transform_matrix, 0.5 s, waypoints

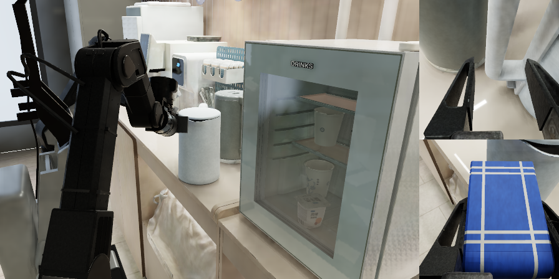R 308 121 215, 50 77 -39, 84 -55 0, 52. L 454 333 150, 79 -49 -37, -53 -85 0, 40. Camera -4 -720 494, 43 84 -33, 89 -45 1
right matrix: 0.215 0.836 0.504 0.308 0.324 -0.548 0.771 0.121 0.921 -0.002 -0.389 0.215; gripper: 0.052
left matrix: 0.318 -0.528 0.787 0.454 -0.192 -0.849 -0.492 0.333 0.928 0.005 -0.372 0.150; gripper: 0.040

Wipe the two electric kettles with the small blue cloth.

right matrix: 0.214 0.837 0.504 0.308 0.322 -0.548 0.772 0.122 0.922 -0.002 -0.387 0.217; gripper: 0.011
left matrix: 0.317 -0.535 0.783 0.501 -0.195 -0.845 -0.498 0.306 0.928 0.005 -0.372 0.127
